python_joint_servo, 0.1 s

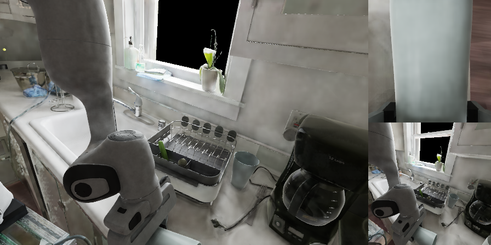R joints -50 30 -21 -146 -7 191 81, 140 -467 32, -3 -32 -95, -99 10 0, 61. Camera -109 -597 496, 85 31 -43, 39 -91 12
arm.servo_j([-0.881, 0.532, -0.364, -2.542, -0.130, 3.334, 1.420])
arm.gripper.move(0.061)

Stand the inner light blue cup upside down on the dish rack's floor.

arm.servo_j([-0.902, 0.486, -0.350, -2.548, -0.146, 3.287, 1.400])
arm.gripper.move(0.057)
